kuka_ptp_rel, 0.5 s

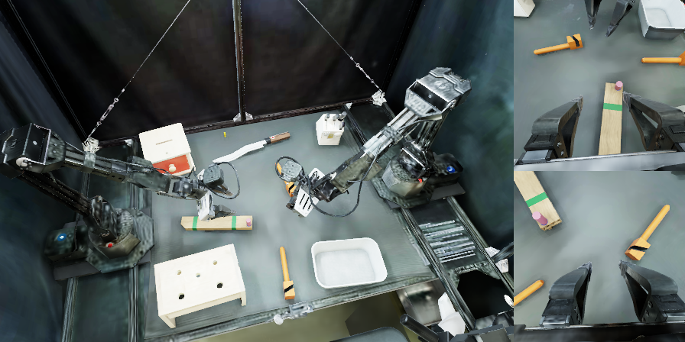R joints 17 7 30 -45 46 88, -17 -67 75, 41 39 -83, 75 -66 6, 40. L joints 3 -17 61 33 -8 -28, 1 120 96, -5 -79 -61, -100 6 0, 60. Camera -510 150 905, 60 -13 -79, -22 -97 -1

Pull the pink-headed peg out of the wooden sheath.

R: PTP_REL {A1 5.93, A2 13.23, A3 -10.70, A4 -16.32, A5 6.10, A6 18.25}
R: GRIP(28.4)
L: PTP_REL {A1 0.82, A2 9.90, A3 4.10, A4 -4.41, A5 -15.42, A6 11.74}
